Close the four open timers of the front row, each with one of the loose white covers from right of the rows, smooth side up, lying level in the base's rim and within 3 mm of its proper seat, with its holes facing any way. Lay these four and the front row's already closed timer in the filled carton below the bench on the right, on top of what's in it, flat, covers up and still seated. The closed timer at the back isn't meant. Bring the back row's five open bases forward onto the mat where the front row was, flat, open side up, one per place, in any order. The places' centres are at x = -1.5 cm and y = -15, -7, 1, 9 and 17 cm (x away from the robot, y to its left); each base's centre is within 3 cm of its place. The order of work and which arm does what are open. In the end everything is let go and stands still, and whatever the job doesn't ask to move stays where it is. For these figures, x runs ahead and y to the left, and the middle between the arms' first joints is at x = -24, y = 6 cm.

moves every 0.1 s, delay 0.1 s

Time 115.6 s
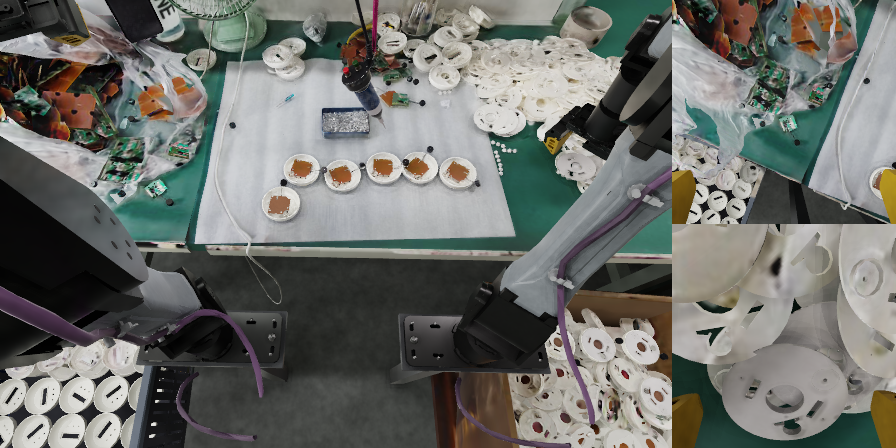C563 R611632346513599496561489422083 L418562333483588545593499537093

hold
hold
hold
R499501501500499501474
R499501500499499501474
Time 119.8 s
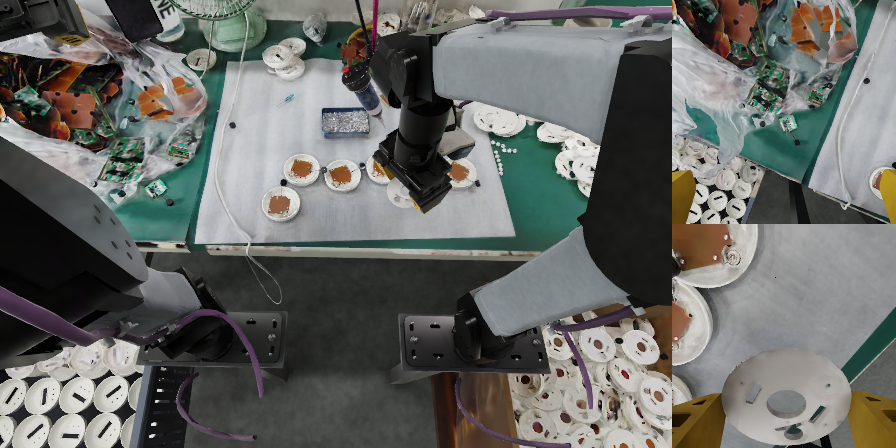C563 R528622326506600500557497418058 L418562333483588545593499537093

R463492493498506502490
R462492496498507502490
R458492497498507501490
R456493498498506502490
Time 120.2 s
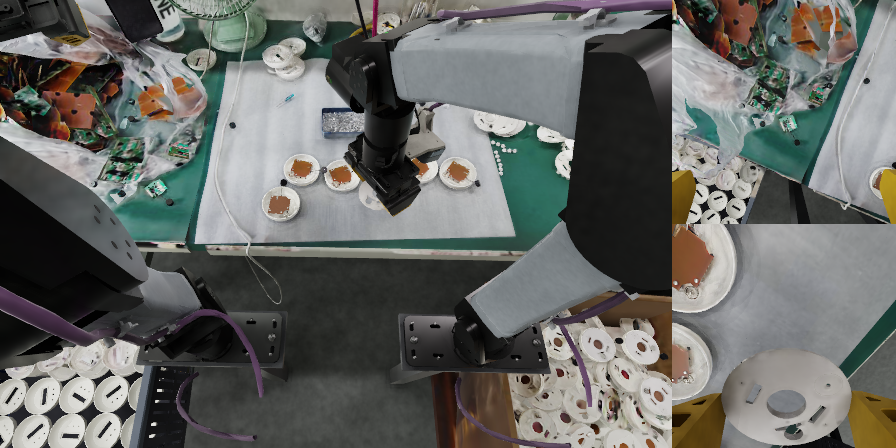C563 R514621326504600501556498417058 L418562333483588545593499537093

R457493501498507502490
R458493502498507501490
R458492504498506501490
R458492505497506501490
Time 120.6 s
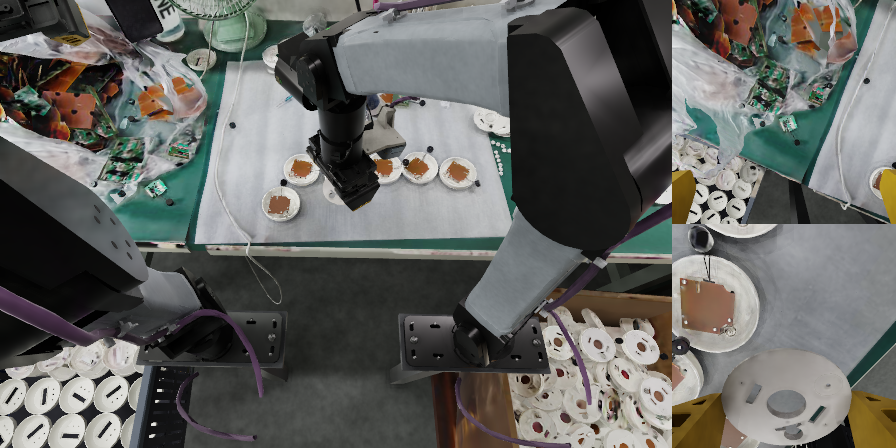C563 R499621329502600502553500415058 L418562333483588545593499537093

R468493502497506501490
R469495501496505500490
R469497499496505500490
R469497499496504500490
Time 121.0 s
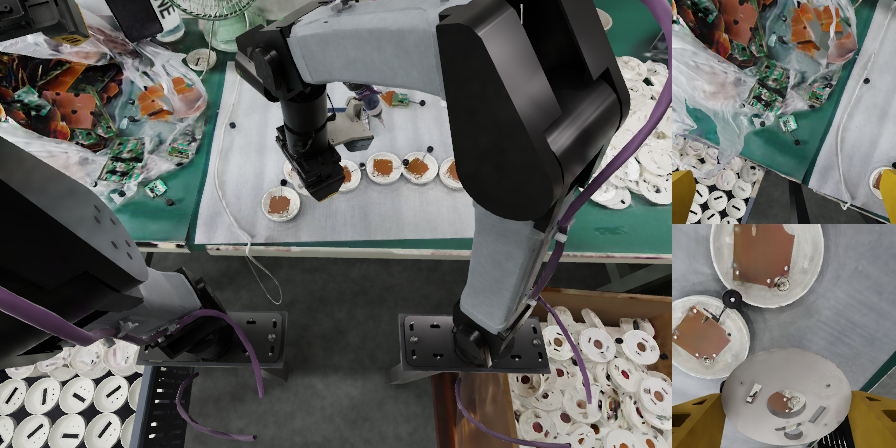C563 R487621333500600502551502414058 L418562333483588545593499537093

R476503492496503499490
R484506487496503498490
R488508485496503498490
R489507487497502499490
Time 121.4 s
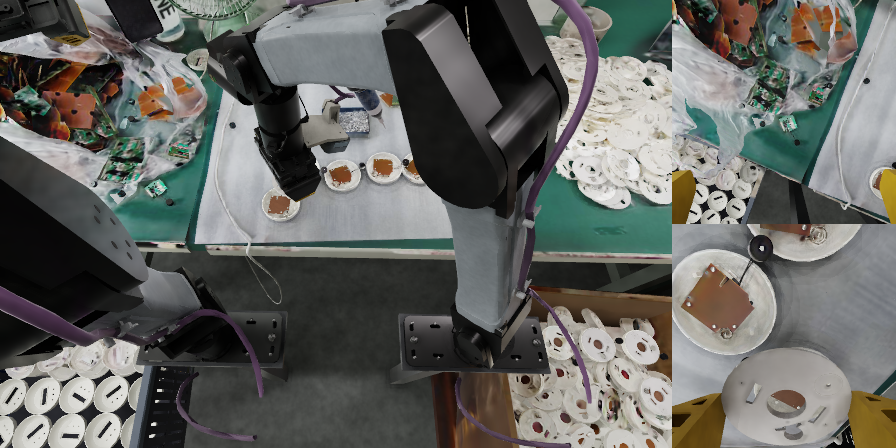C563 R481625332501600501550500413058 L418562333483588545593499537093

R489505491
R490503493
R491503493
R491504492
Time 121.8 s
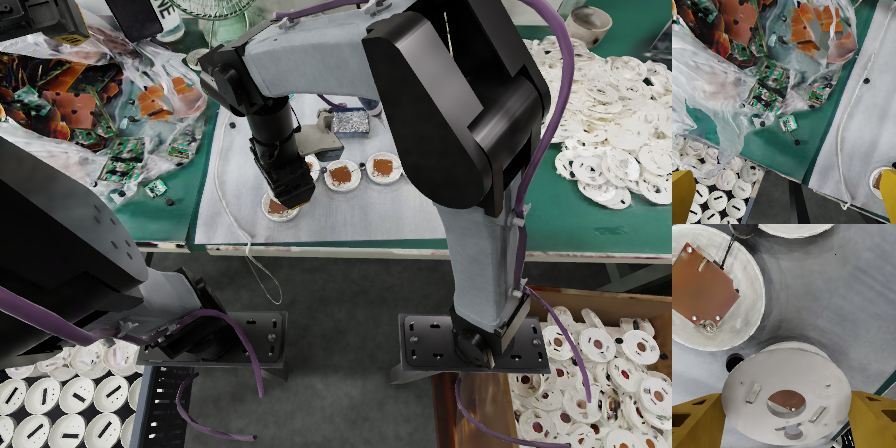C563 R479627331502600500549499413058 L418562333483588545593499537093

R491505491
R493507490
R496506491
R498505491
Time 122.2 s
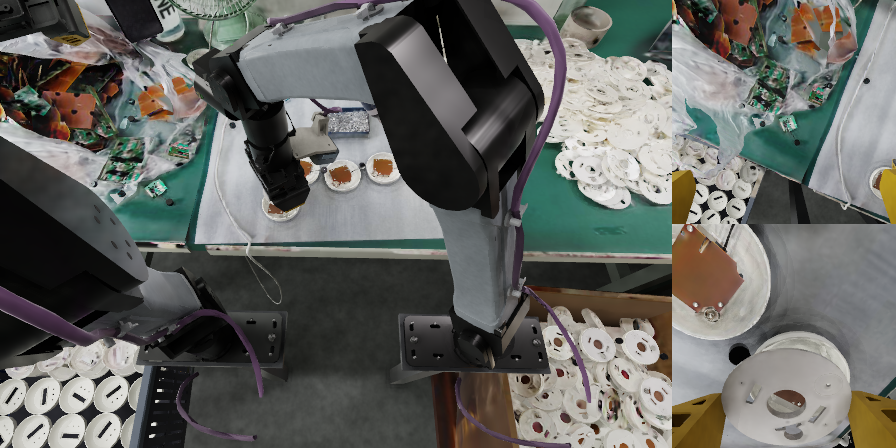C563 R477628331500600501549501413058 L418562333483588545593499537093

R499504491
R500504491497502499490
R500504491497501499490
R500504491497501499490
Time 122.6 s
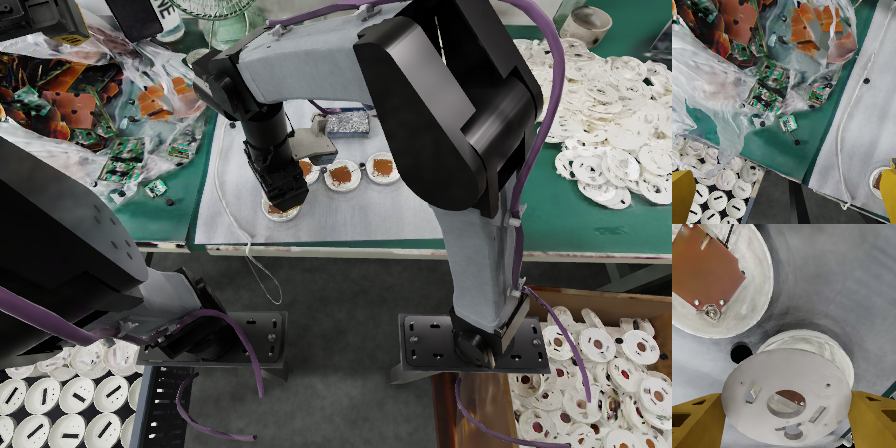C563 R477628331500600501549501413058 L418562333483588545593499537093

R500503492
R501501494
R502500497
R502500498
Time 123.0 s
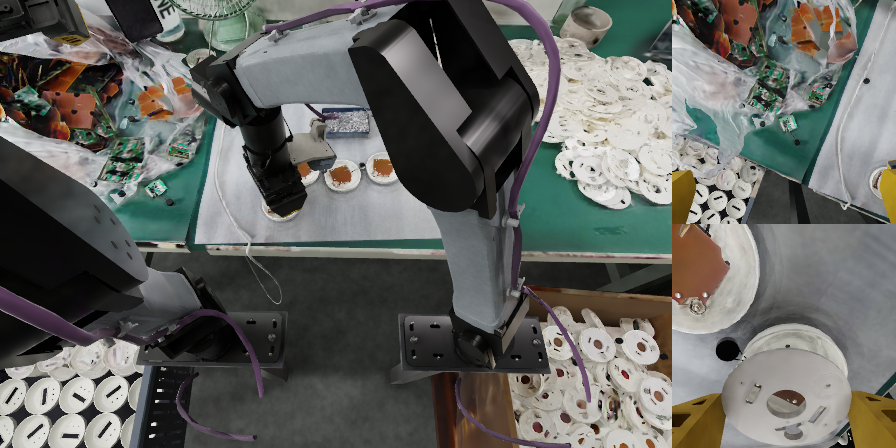C563 R476629329500600499548499412058 L418562333483588545593499537093

R502499499
R502499499
R502499499
R502499499
R502499499
R502499499
R502499499
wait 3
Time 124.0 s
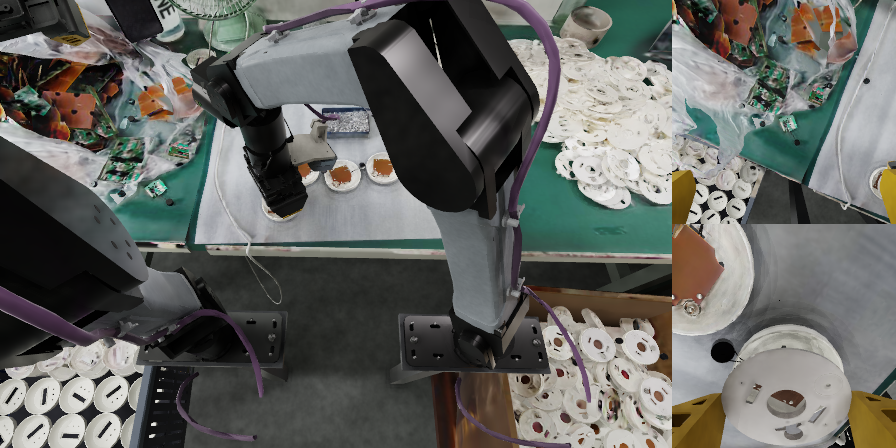C563 R477629329501600499548499412058 L418562333483588545593499537093

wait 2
R499503500
R499506500
R499508499
R497510500
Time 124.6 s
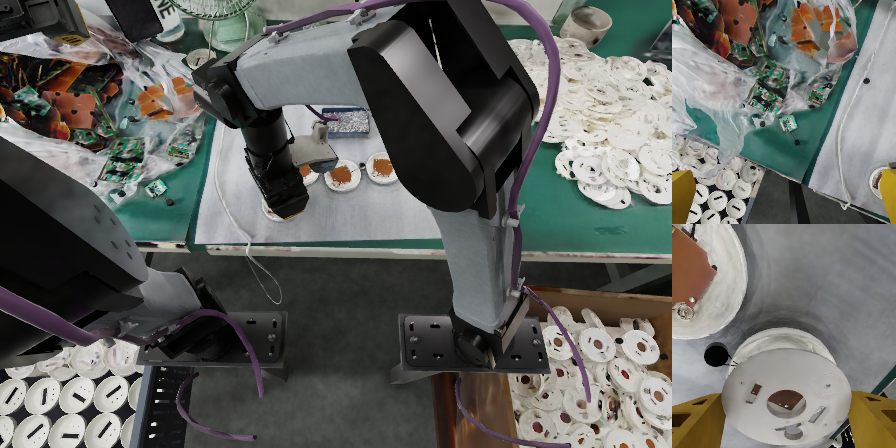C563 R478630328502600498548497412058 L418562333483588545593499537093

R495511501
R493510503502500502490
R491508504503500503490
R491506505503500503490
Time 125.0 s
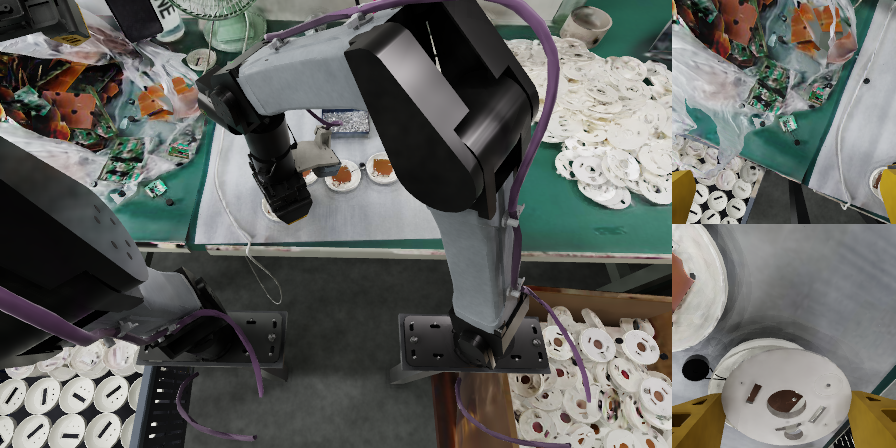C563 R479631327503600497548496413058 L418562333483588545593499537093

R491505505503500503490
R492504505503501502490
R492504505503501502490
R494504504
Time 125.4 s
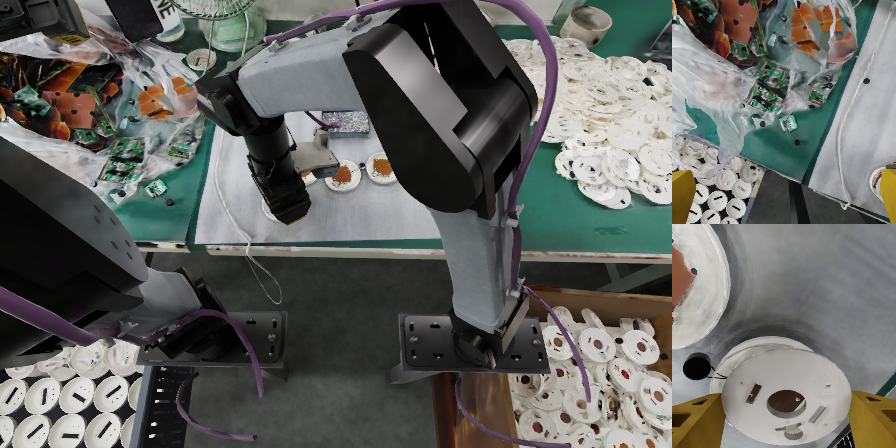C563 R477632327502600498548497412058 L418562333483588545593499537093

R496503504
R498501503
hold
hold
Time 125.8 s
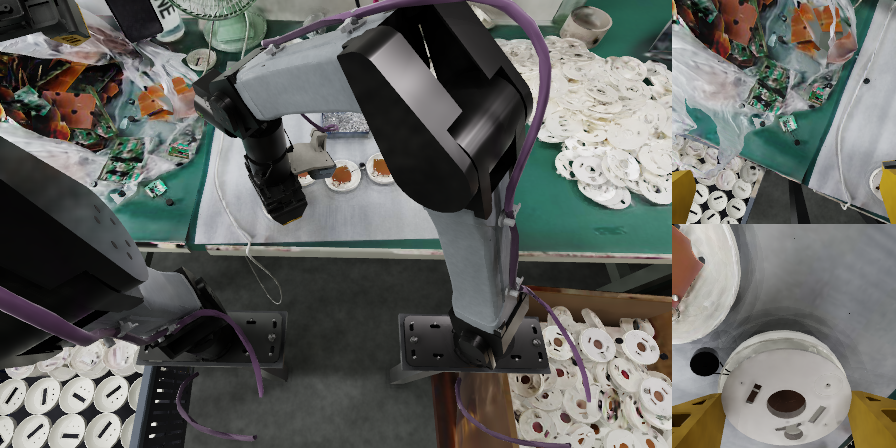C563 R476633328500600499548499412058 L418562333483588545593499537093

hold
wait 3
R501500501500499500536
R501500500500499500536
R501500500500499500524
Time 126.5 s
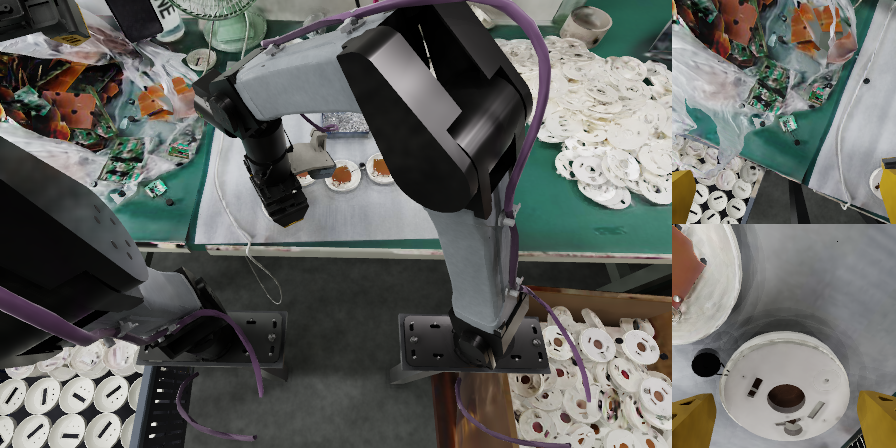C563 R476633328500600499548499412092 L418562333483588545593499537093

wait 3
R501503501
R501506501
R501508502
R500508502
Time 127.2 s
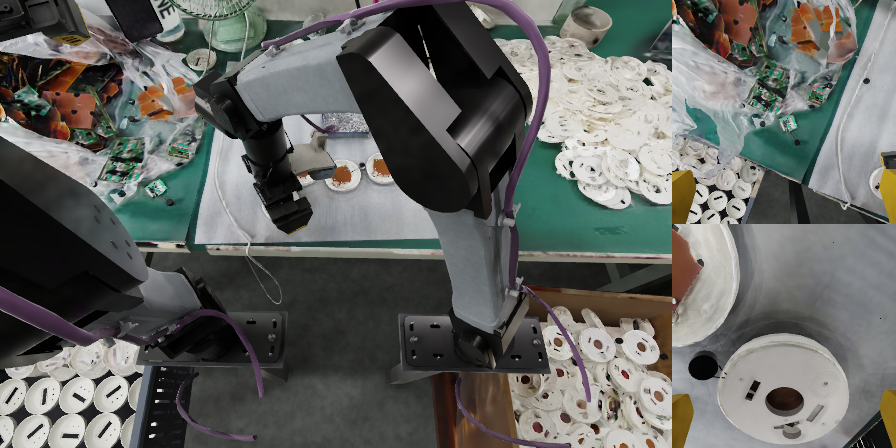C563 R476634328501600499548499412092 L418562333483588545593499537093

R500506502
R500503502
R500502502
R500501502
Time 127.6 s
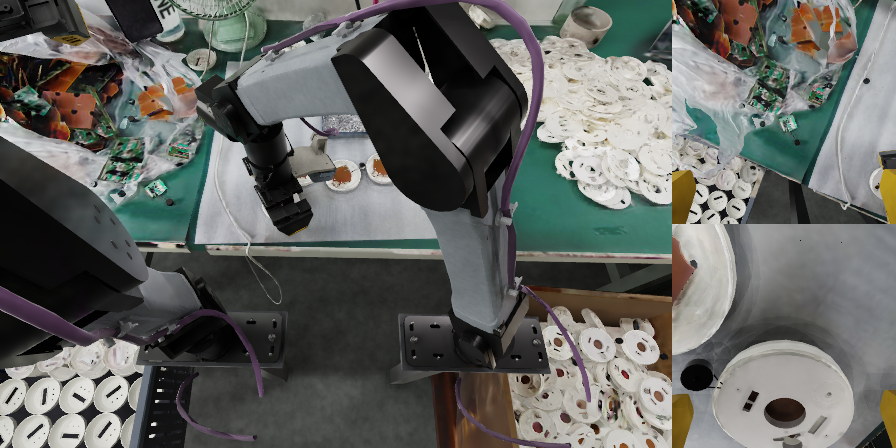C563 R476635328501600499548499412092 L418562333483588545593499537093

R500501502
hold
hold
hold
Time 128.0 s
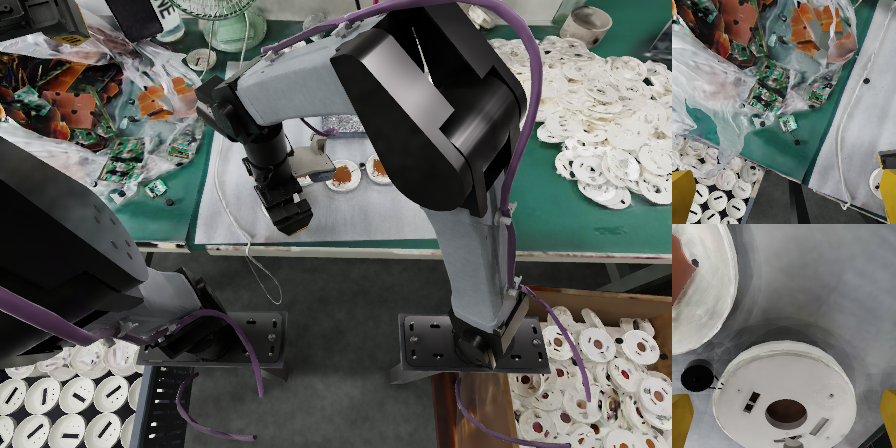C563 R476635328501600499549499413092 L418562333483588545593499537093

hold
hold
R500500500500500500469
R500500501500501500469
R500500500500501500482
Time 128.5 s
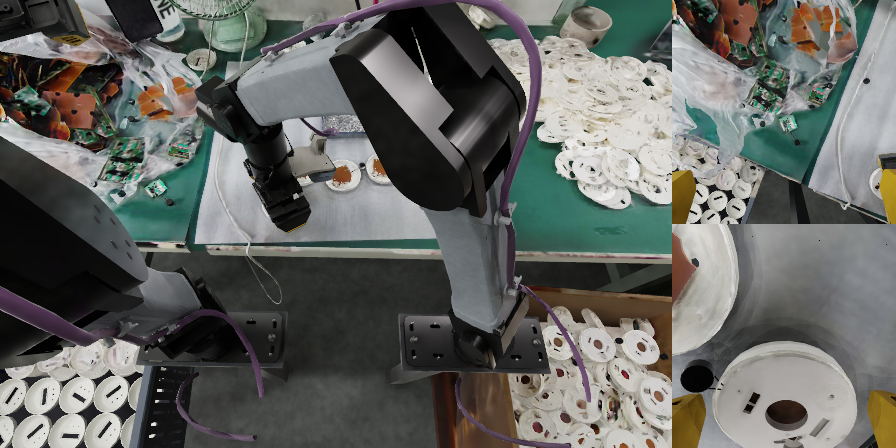C563 R476635328501600499549499413064 L418562333483588545593499537093

hold
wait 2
R500489500500500500487
R500478500
R515466499500501500490
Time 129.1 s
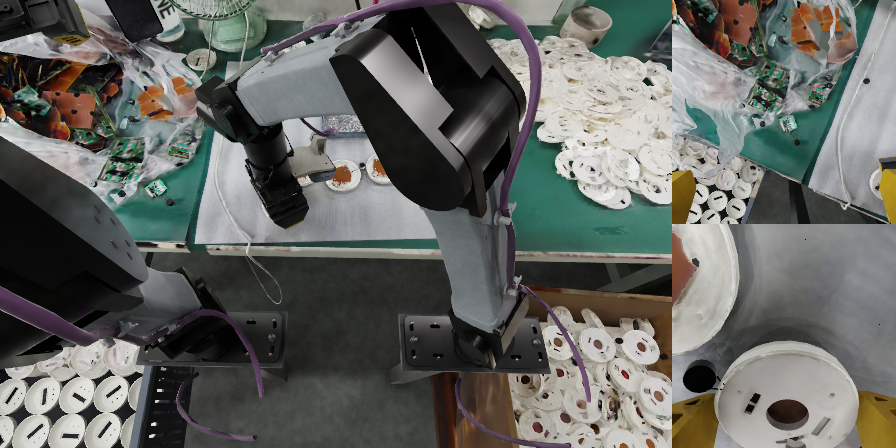C563 R476635328501600499549499413064 L418562333483588545593499537093

R531456497
R544459495500502500490
R552467492500502500490
R553480489
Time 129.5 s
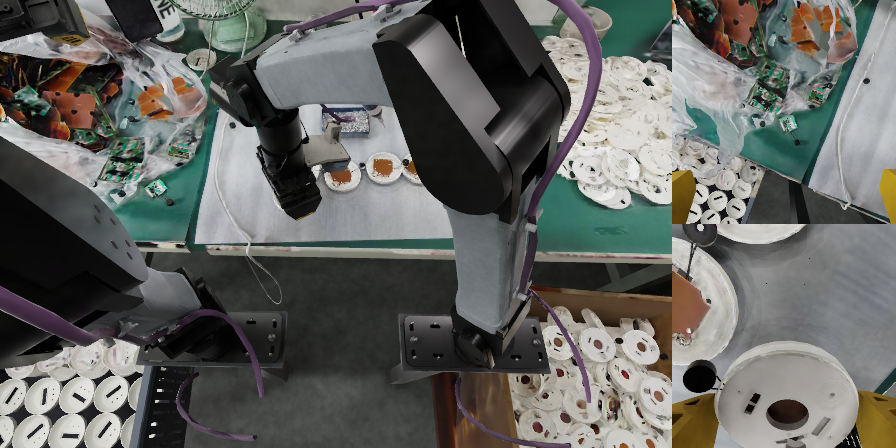C563 R486627329500600500545500411064 L418562333483588545593499537093

R539489490
R537490491499499500490
R537489493501499501490
R545488492501500501490
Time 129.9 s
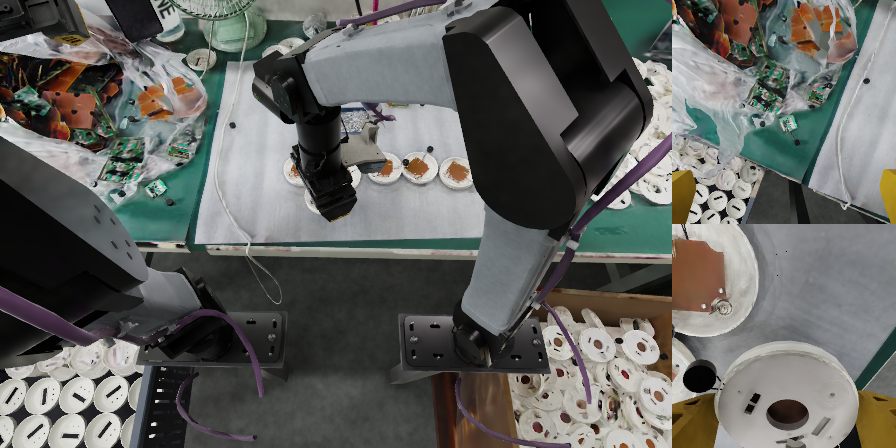C563 R499627325503600497543496410064 L418562333483588545593499537093

R532487497503500503490
R531488498503499503490
R534490496503499502490
R541491496503499502490
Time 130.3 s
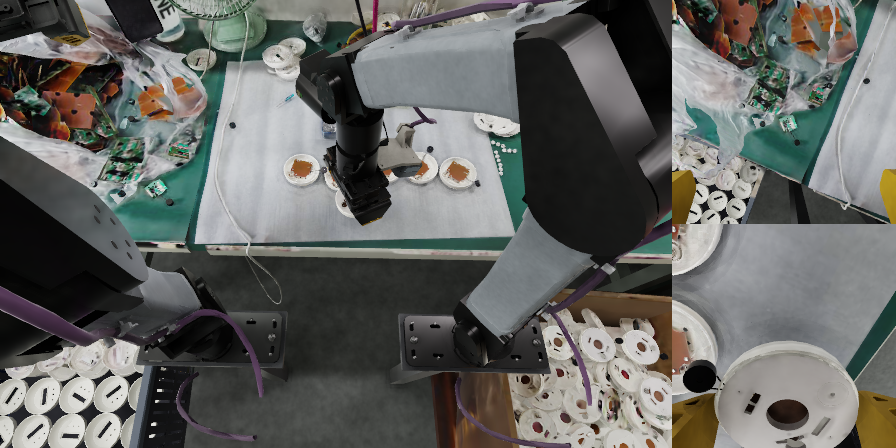C563 R511626324503600496541495409064 L418562333483588545593499537093

R531490498503499503490
R531490498503498502490
R533492497503498502490
R541493494503498502490
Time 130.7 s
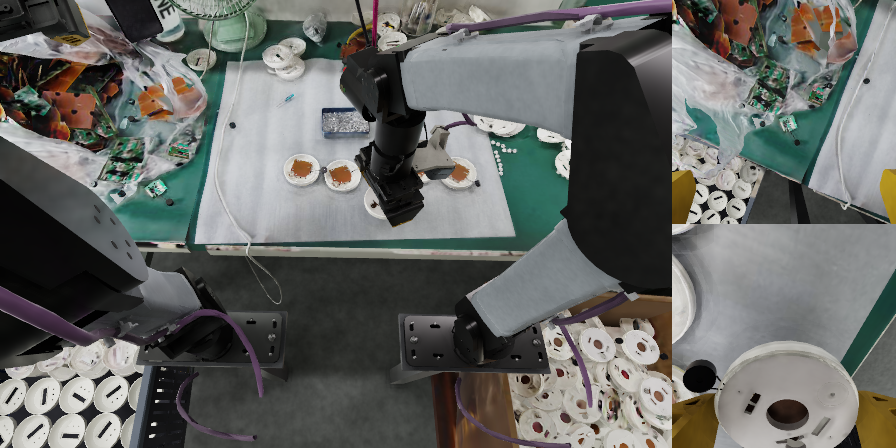C563 R523626323502600496538496408064 L418562333483588545593499537093

R532492496503498502490
R531492496503497502490
R534493495502497501490
R540494493502498501490
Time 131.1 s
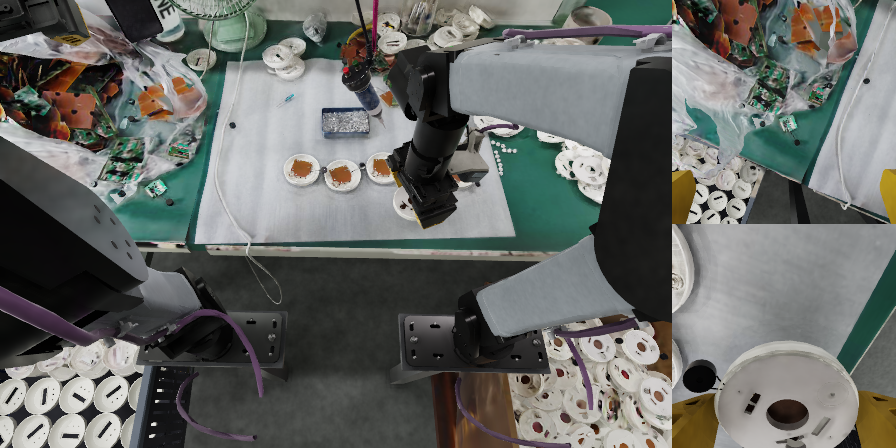C563 R535625322501600497535497407064 L418562333483588545593499537093

R542493493502497501490
R542493491502496501490
R537494491501496500490
R536494489501495500490
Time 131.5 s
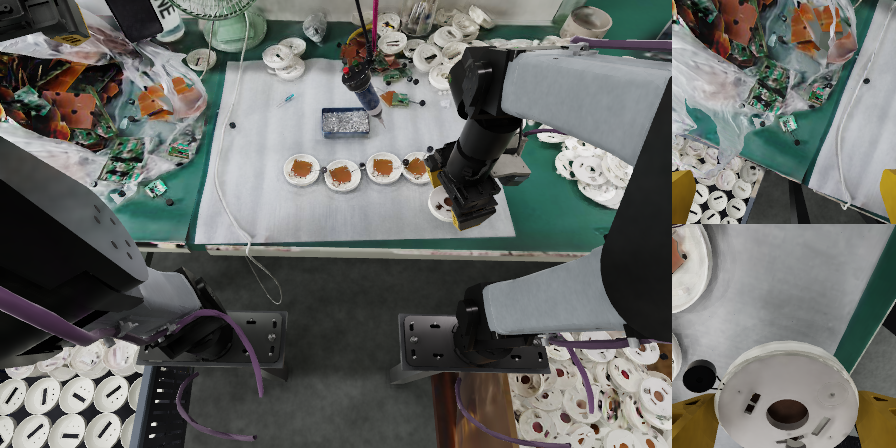C563 R550625322500600498531498405064 L418562333483588545593499537093

R537494488501495500490
R534494487500496500490
R534494484500496500490
R534494482500495500490
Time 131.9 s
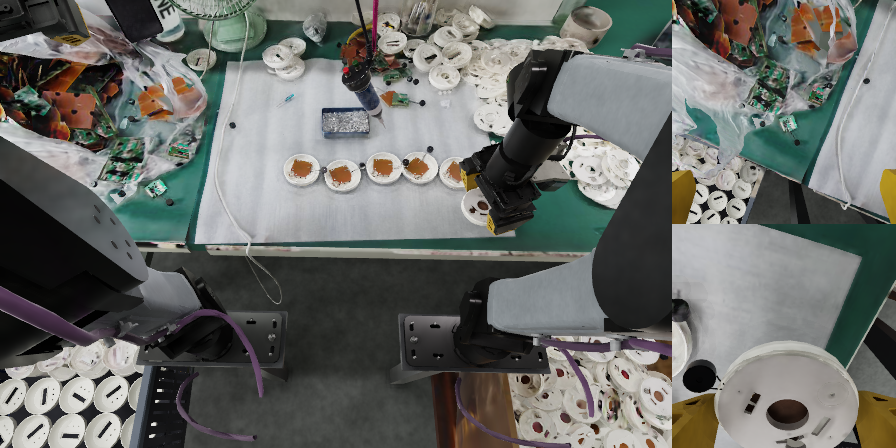C563 R562625320500600499530499405064 L418562333483588545593499537093

R531494482500496500490
R530494478499495501490
R529494474497494501490
R523494477497494502490
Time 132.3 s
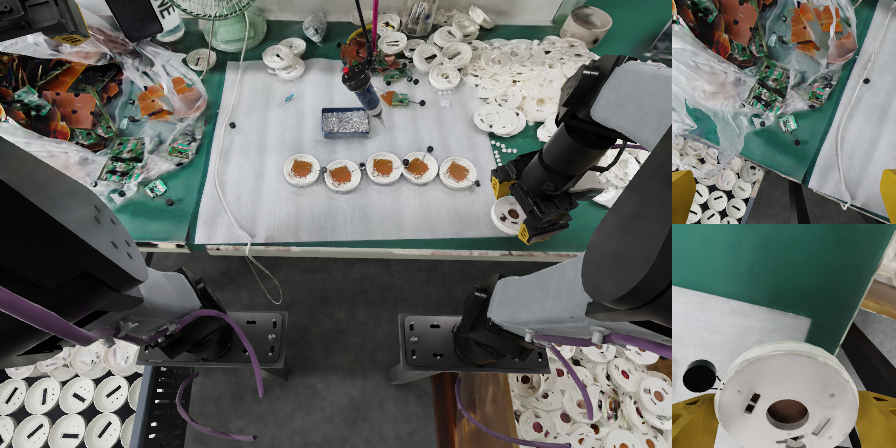C563 R574625315499600498527498404064 L418562333483588545593499537093

R518494476490492504490
R517494475483490507490
R519493472478489509490
R521491468476490509490
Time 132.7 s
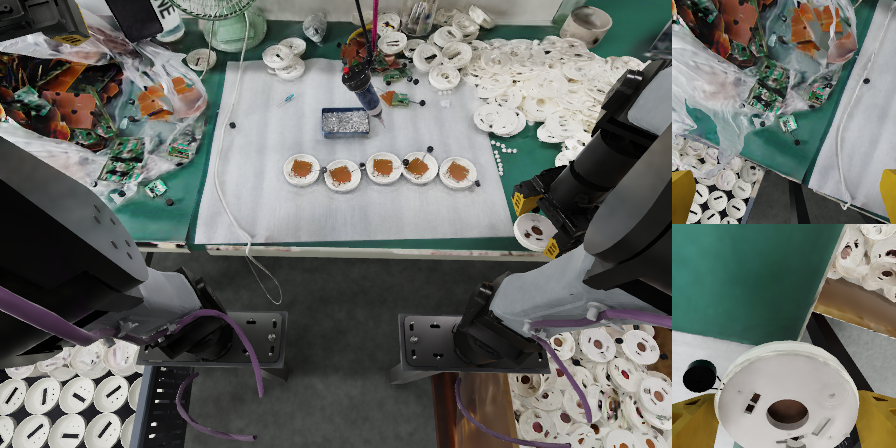C563 R581626308493598484532487406064 L418562333483588545593499537093

R516489462475489509490
R513488459474490510490
R510487456473490510490
R509486455473490510490
